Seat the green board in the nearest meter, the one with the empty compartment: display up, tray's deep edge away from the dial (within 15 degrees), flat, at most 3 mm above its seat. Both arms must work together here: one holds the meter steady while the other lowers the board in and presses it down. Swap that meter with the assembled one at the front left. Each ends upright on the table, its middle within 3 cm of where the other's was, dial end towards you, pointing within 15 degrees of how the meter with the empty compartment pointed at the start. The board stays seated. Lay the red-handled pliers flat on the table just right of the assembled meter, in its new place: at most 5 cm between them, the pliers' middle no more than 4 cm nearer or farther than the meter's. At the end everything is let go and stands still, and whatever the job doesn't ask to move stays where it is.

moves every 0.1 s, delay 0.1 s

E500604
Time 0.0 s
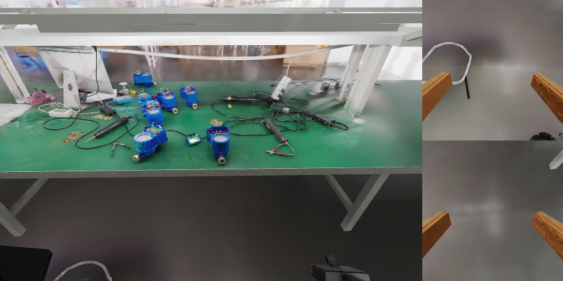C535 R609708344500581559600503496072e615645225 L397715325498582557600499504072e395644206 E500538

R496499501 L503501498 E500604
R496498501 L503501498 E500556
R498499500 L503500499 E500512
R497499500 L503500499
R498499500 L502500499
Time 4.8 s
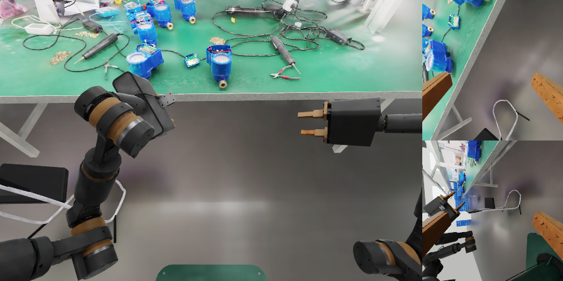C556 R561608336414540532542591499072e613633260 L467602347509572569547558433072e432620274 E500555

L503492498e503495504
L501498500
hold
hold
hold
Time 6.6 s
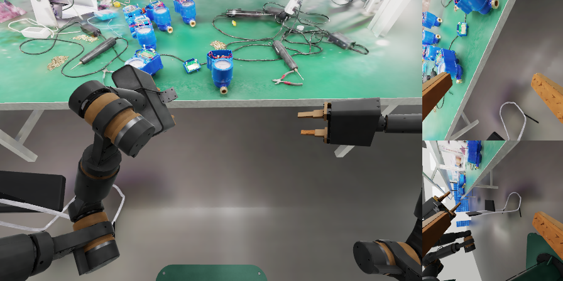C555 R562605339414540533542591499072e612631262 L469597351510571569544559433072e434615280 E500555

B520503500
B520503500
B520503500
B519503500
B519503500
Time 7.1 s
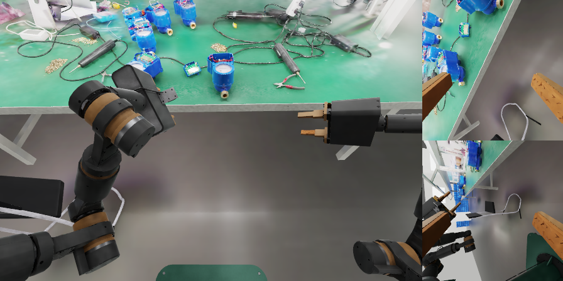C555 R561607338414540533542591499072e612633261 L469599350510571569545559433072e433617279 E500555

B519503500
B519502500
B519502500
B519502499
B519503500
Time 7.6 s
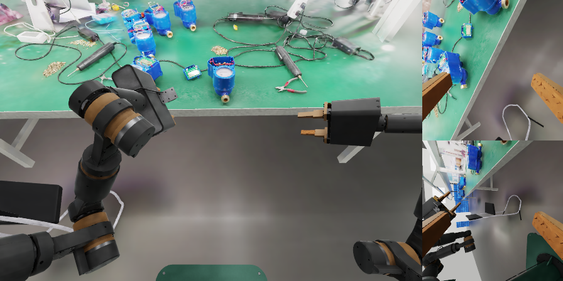C555 R561606341414540531542591500072e613632265 L468598351509571569546559434072e434616280 E500555

B519503500
B519503500
B519503500
B519503500
B519503500
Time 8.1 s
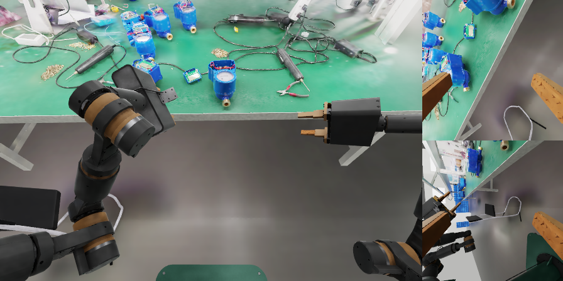C554 R562604336414540533542591499072e613630259 L470596347510571569545559433072e434614277 E500555

B519503500
B519503500
B519503500
B519503500
B520503500
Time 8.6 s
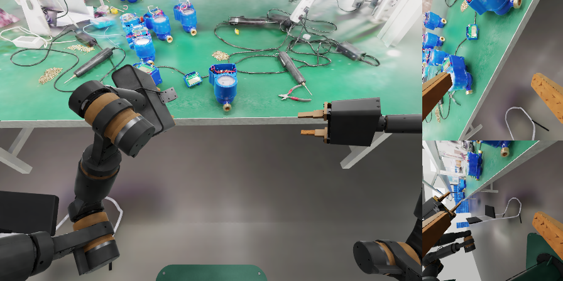C555 R559604340414540532542591499072e610629264 L466596351509571569545559433072e431613280 E500555

B520503500
B520503500
B519503500
B519502500
B519502500
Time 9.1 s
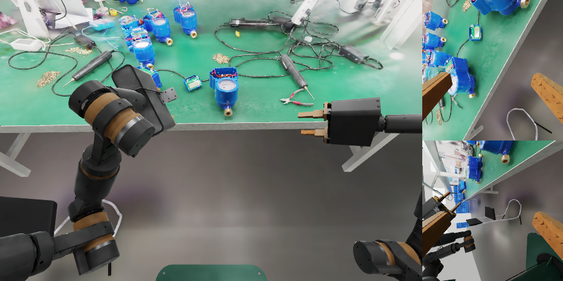C556 R563607337414540533542591499072e614633260 L471599349510571569545559433072e435617279 E500555

B519502500
B519503500
B519503500
B519503500
B519503500
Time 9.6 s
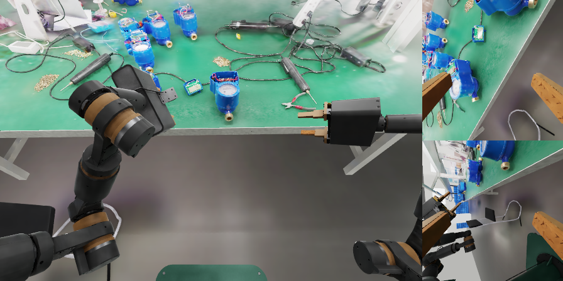C555 R561607340414540532542591499072e613633264 L469599351509571569545559433072e434617280 E500555

B519503500
B519503500
B519503500
B519503500
B519503500
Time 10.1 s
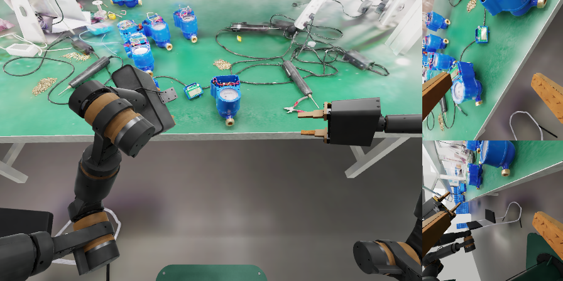C555 R561607338414540533542591499072e612632261 L468599349510571569545559433072e433616279 E500555

B519503500
B520503500
B520503500
B520503500
B519503500
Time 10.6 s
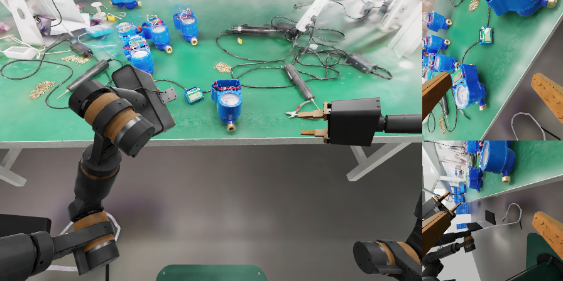C555 R559605343414540532542591499072e611630266 L467597354509571569545559433072e432614283 E500555

B519503500
B519502500
B519502500
B519502500
B519503500
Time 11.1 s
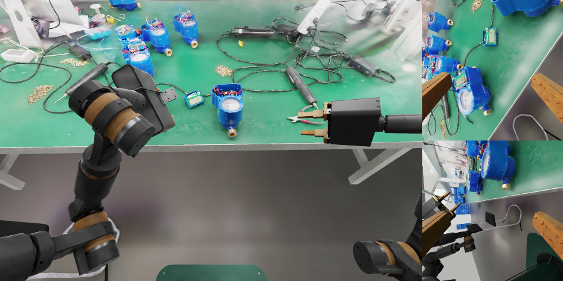C556 R559609338415540534542591499072e610634260 L467601350510571569544559432072e431618280 E500555

B519503500
B519503500
B519503500
B519503500
B519503500
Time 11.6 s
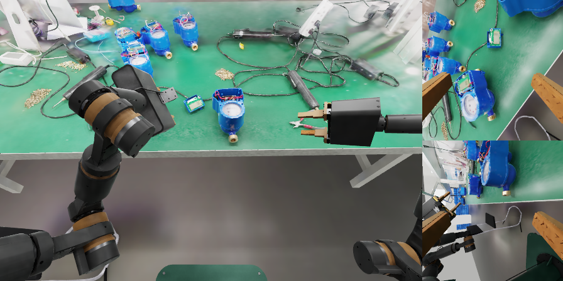C555 R560606338414540533542591499072e611632261 L468598349510571569545559433072e432615279 E500555

B519503500
B519503500
B519503500
B519503500
B519503500
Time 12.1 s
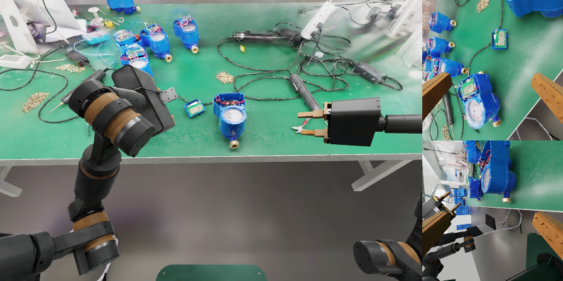C556 R558608339414540532542591499072e610633262 L465600349509571569546559433072e431617278 E500555

B519503500
B519503500
B520503500
B520502500
B520502500
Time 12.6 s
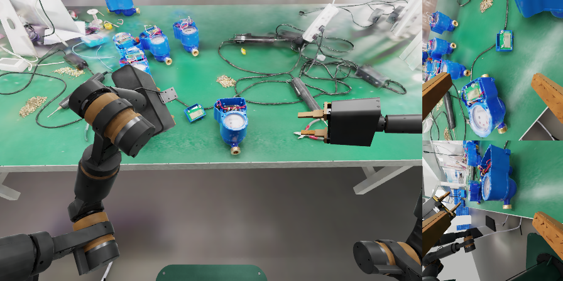C555 R559606337414540533542591499072e609631260 L466598349510571569545559433072e431615278 E500555

B519502500
B519503500
B519503500
B519503500
B519503500
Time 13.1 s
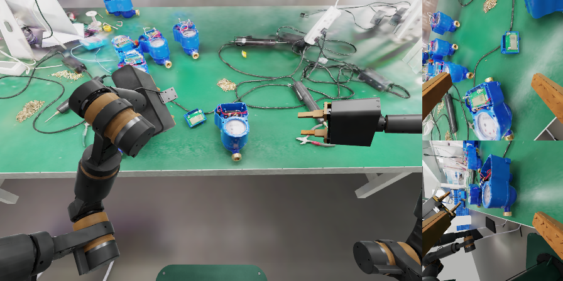C556 R562608336414540533542591499072e614634259 L470600347510571569545559433072e435618276 E500555

B519503500
B519503500
B519503500
B519503500
B519503500
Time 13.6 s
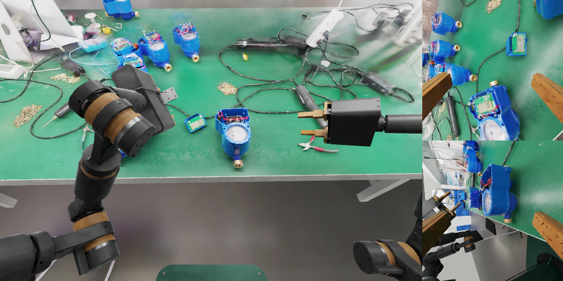C555 R564607338414540533542591499072e615633261 L471599348510571569545559433072e436616278 E500555

B519503500
B519503500
B519503500
B514502500
B510502500
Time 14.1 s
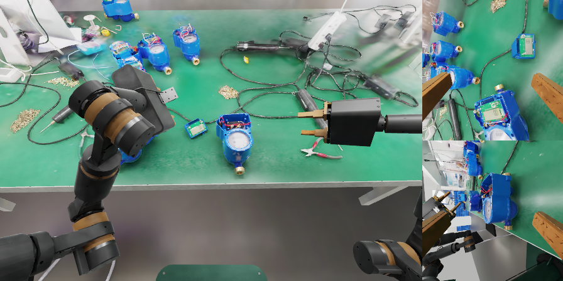C555 R563604336414540533542591499072e614630259 L470596348510571569545559433072e435613276 E500555

B505501500
hold
hold
hold
R494505500500499502500e495503496
R478518501499497508500e482509487
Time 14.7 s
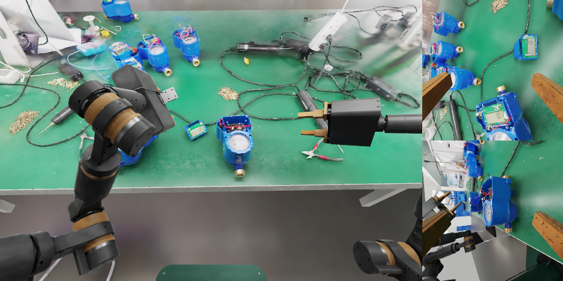C556 R558605335414538533541591500072e607632256 L467597347510571569545559433072e431614277 E500555

R461533501497495514500e469513477
R453542499495496517500e464514471
R456539496495498516500e466511472
R470527495496499510500e477506481
R488512497498499503500e491502493
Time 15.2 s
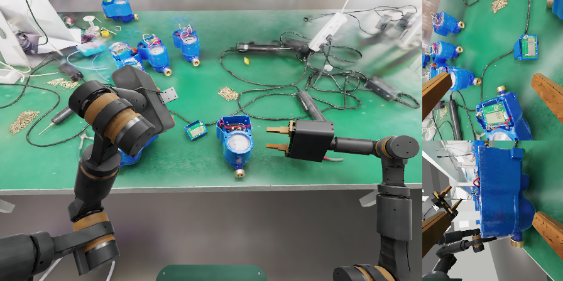C556 R537623335405517526516599495072e595636246 L467597347510571569545559433072e431614277 E500555

R498502499
hold
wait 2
L504507502e499503497
L513526508500498500500e497511489
L522548513e495519481
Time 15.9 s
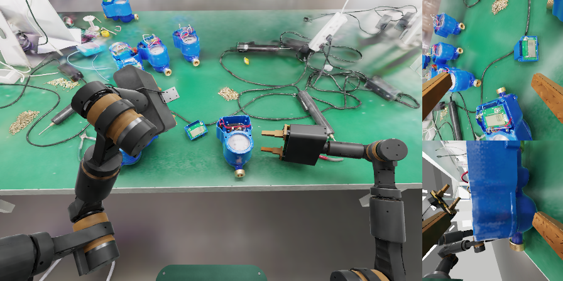C556 R537624335405517525516599495072e593637245 L470600349510571570546559434072e431616274 E500555

L529565511e493524474
L530571504e493523472
L526565498e494519475
L516543496500501501500e496512483
L505517497e498505493
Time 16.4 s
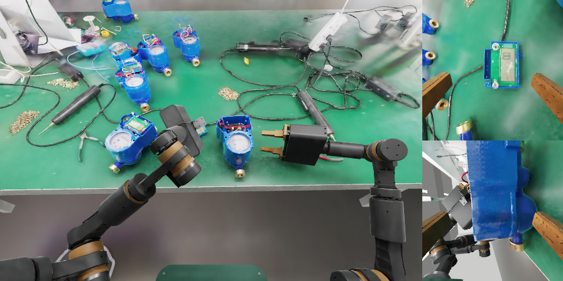C556 R537624335405517525516599495072e593637245 L484632351510571570545559433072e428625264 E500555

L500504499
hold
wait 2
R495501503 L501502503500500501495
R491503505 L501504506500500501495
R490503505500499500500 L501504506500499500493
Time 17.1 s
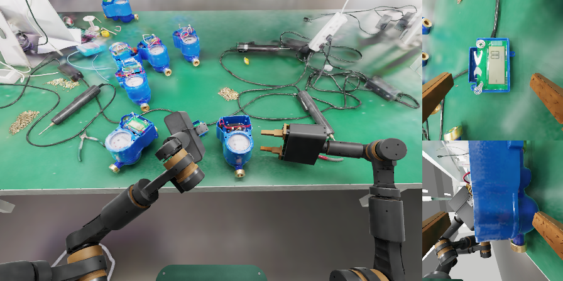C556 R535624336405516525516599495072e592636246 L484634352509571570544560433068e428627262 E500555

R490502505500498500500 L500504506500499500494e510500493
R489502505 L500505507500500501495e511500491
R489502504 L501507505
R489502503e502499502 L501506505
R489502503e503499502 L501505505
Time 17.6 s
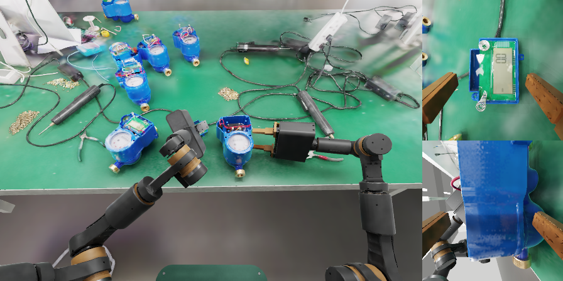C556 R529624338404516524515599496072e590635248 L484636356508571570544561434061e430626261 E500555

R493502501 L500503503
R495501500 L500502502e506500494
R495501501 L500503503e507500494
R496501501 L501504502500500500495
R497500500 L500503502500500500494
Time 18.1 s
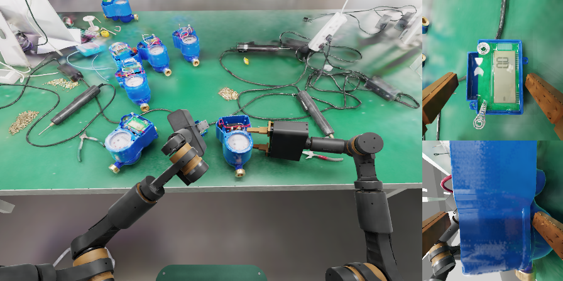C556 R527626339404516524516599496072e590635248 L484638358508571570544561434058e431626260 E500555

R499500500500499500460e507500501 L500503501500500500492
R500500500500499500460e509500501 L500503500500500500494
R500501500500500500460 L500501500500500500490
R500500500500500500460 L500500500500500500491
R500500499500500500460 L500500500500500500492e504500497
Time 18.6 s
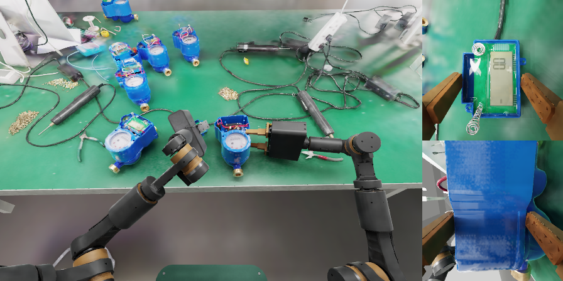C556 R526626339404516523516599496059e591635249 L484638358508570570544561434052e432626259 E500555

R500500500500500500460 L500500500500500500492
L500501500499500500492
L500497500
L500494500
L500493500
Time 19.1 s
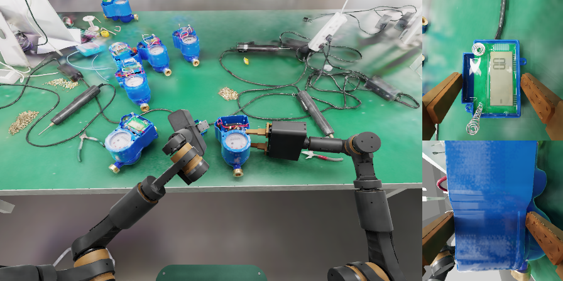C556 R526626339404516523516599496059e591635249 L484638358507571570544560434052e432626259 E500555

L500494500
L500494501
L500495501
Re508501499 L500495500
Re509501499 L500495500
